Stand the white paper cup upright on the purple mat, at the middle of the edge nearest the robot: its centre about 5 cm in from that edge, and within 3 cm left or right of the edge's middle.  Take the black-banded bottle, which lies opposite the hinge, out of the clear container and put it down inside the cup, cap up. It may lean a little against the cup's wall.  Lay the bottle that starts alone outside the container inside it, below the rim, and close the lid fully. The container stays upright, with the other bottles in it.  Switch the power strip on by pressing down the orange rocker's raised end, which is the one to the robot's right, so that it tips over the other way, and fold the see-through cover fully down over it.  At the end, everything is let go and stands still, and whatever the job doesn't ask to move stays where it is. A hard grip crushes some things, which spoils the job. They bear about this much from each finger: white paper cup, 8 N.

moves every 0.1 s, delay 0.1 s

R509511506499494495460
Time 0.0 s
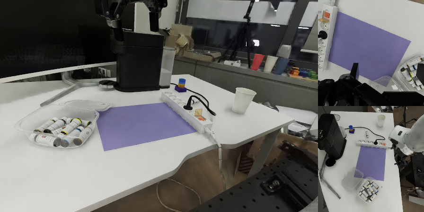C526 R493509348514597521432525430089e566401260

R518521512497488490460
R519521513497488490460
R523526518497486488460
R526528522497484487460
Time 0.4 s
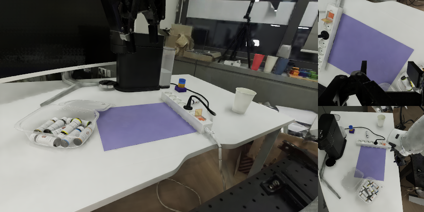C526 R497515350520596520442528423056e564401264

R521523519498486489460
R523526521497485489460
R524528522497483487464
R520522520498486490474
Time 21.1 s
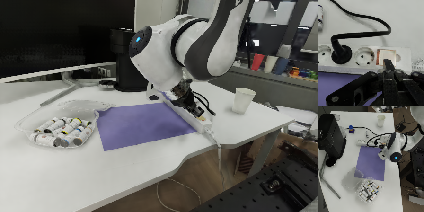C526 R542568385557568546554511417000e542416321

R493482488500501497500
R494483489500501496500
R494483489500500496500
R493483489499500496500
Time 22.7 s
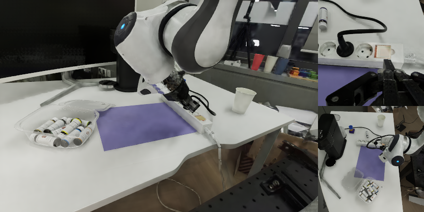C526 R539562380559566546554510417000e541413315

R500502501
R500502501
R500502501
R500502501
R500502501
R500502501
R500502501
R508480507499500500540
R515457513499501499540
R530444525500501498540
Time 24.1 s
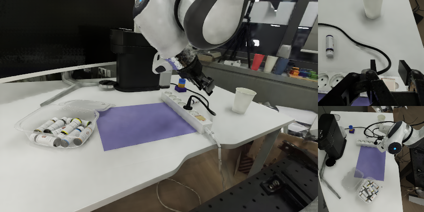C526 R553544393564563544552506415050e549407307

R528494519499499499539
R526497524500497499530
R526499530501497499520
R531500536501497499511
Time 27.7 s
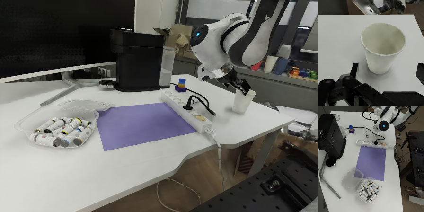C526 R594554426570558541551500414089e558421332

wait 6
R510508506
R520516512
R522519514
R525523516
R523523516
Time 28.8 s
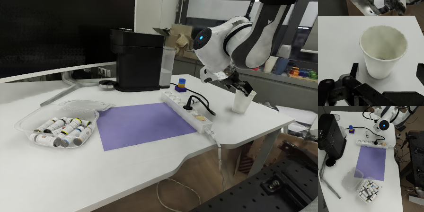C526 R600557428571557542551500414089e559424335

R521522516
R514516513
R512514512
R510512511
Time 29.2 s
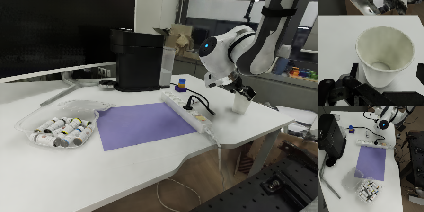C526 R605562431571557541551499414089e561428339

R509510510
R509510509
R509509508
R508509508
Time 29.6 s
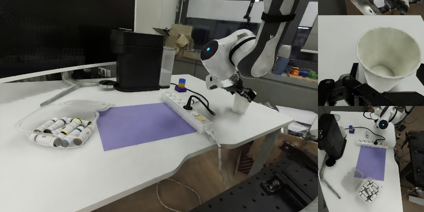C526 R607564433571557541551499414089e562431341

R508509508
R507508507
R505506506
R504505504
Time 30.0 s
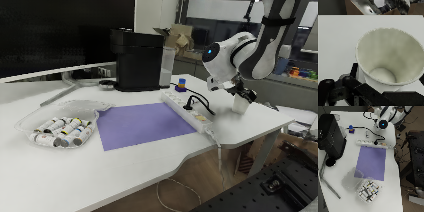C526 R609566434571557541551499414089e562432342

R502503503
R501502503
R501502503
R501502503
R501502502
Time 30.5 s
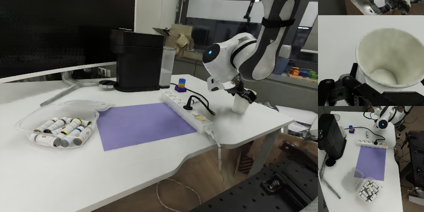C526 R610566435571557541551500414089e563433343

R501502501
hold
hold
hold
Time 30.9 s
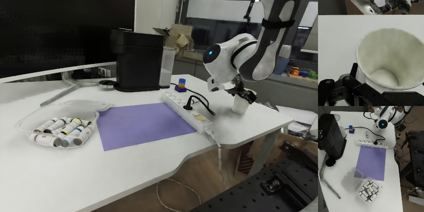C526 R610567435571558541551500414089e563433343

hold
hold
R500499500500500500486
R500499500500500500486
R500499500500500500490
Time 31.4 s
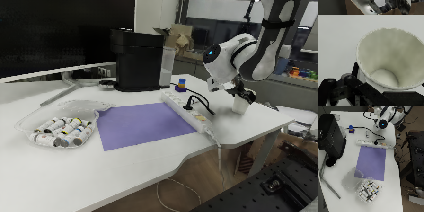C526 R610567435571557541551500414076e563434343

hold
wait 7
R499485499
R499470499
R499456498
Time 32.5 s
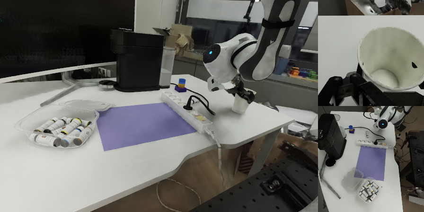C526 R610566436571557542551500414075e563432342

R499445496
R500455492
R500469489
R499484487498502501500
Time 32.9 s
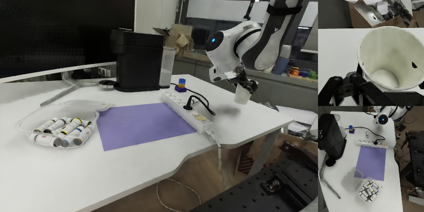C526 R610553438570556544552502415075e563427338

R499494487497502501500
R499497489497502500500
R499496490497502500500
R499495493
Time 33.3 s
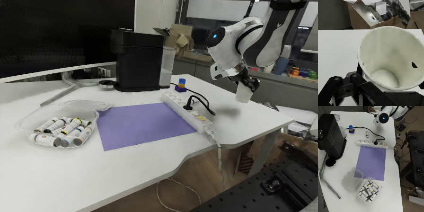C526 R610553436570557542551500414075e564425336

R499494496
R499495498
R499497499
hold
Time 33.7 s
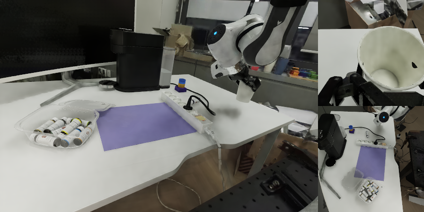C526 R610552435570558541551500414075e564424335

hold
hold
hold
R502500501
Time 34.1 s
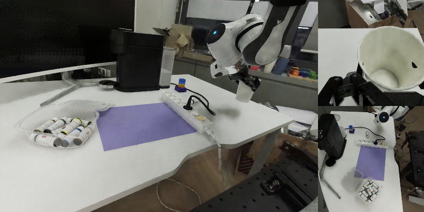C526 R609552435570558541551499414075e563424335

R502500501
hold
hold
hold
hold
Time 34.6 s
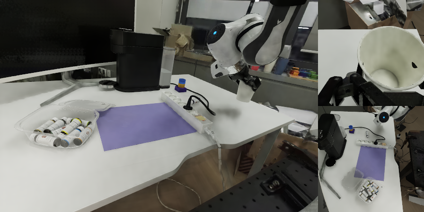C526 R610551435571557541551499414075e563423334

R489482494
R477463487
R463448478
R454438470
R452448465
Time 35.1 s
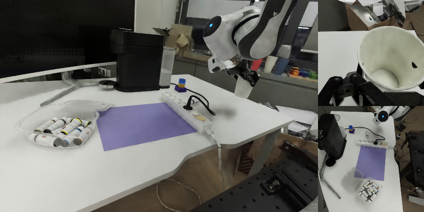C526 R602542433571557541550500413075e561418328

R455461463
R459473463
R472484471
R472488473
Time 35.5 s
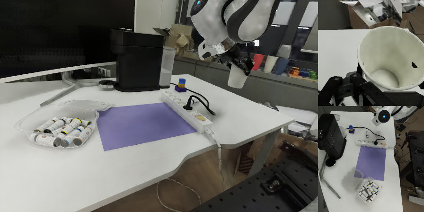C526 R588533424571557541550500413075e558411317

R469491474
R463491473
R470492479
R468492479
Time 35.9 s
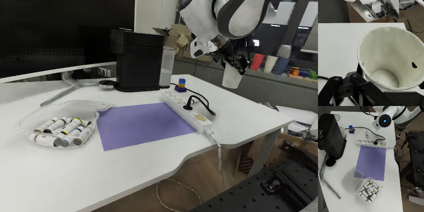C526 R579532417571558540550498414075e556408313

R468492477
R463493475
R470493480
R468493479
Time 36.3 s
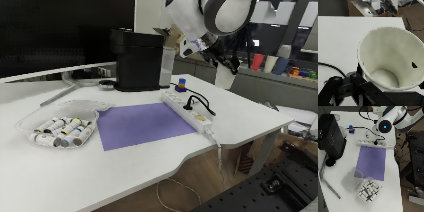C526 R569532411571558540551497414075e554407309

R468493478
R463494476503501501500
R470493481503500501500
R468493481503500501500
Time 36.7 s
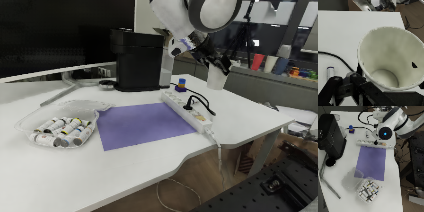C526 R559532404571558540551497414075e551406306

R467493480
R463493477
R470493482
R469494482
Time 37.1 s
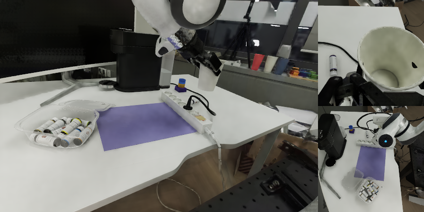C526 R549531398571558540551497414075e549406304

R467494481
R463494478
R469494484
R467495484
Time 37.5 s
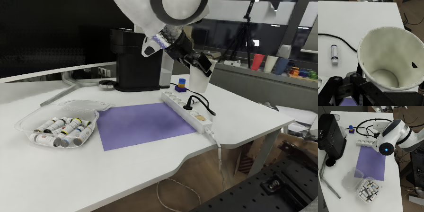C526 R539532391571558540551497414075e546406302

R465496484503500501500
R460498483503501501500
R466498488503501501500
R464504489
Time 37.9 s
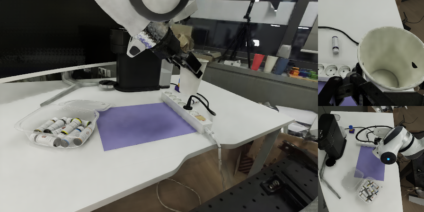C526 R530531384571557541551498414075e544406301

R463512489
R459518487
R466516492
R467523493
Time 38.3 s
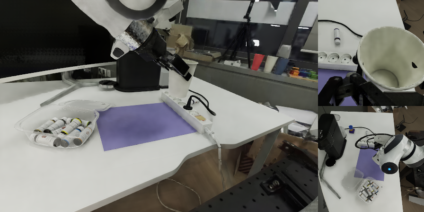C526 R521534378571557541551498414075e540408302

R469529494
R468536493
R473530496
R474534497
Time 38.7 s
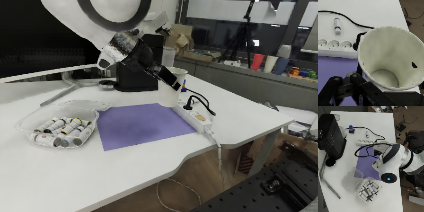C526 R515542374571557541551498414075e534412306

R474537497
R474540497
R478533500
R481531502
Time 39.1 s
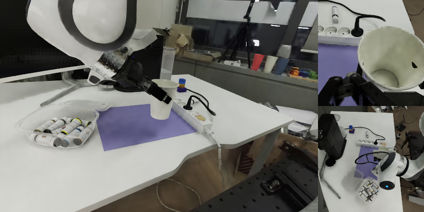C526 R510552370571557540551498414075e528417311

R483528505
R485525507
R486523508503499501500
R488516510503499501500
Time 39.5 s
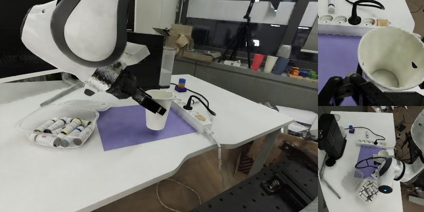C526 R508559369572558539549497413075e524422315

R489514511503499501500
R490512513504498502500
R491512513504498502500
R491513513504498502500
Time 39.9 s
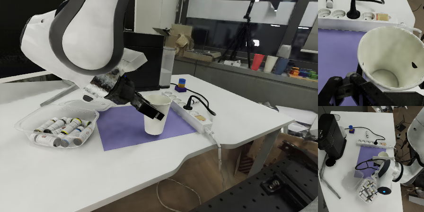C526 R508562368572557538549496413075e522424317

R491514512503498502500
R491515512503498502500
R491513512503498502500
R490510513504498502500
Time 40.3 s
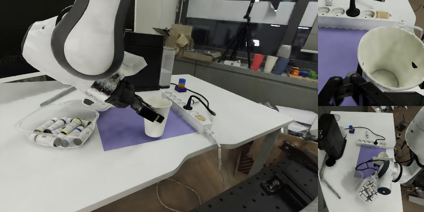C526 R508564368573557538549496413075e521426318

R490508513504498502500
R490506513504498502500
R490505512503498502500
R491505512503498502500
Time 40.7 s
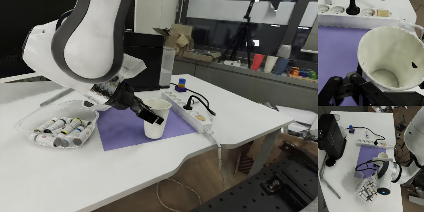C526 R508565369573557539549497413075e520427319

R493505510503498502500
R495504506
R497504503
R498502501
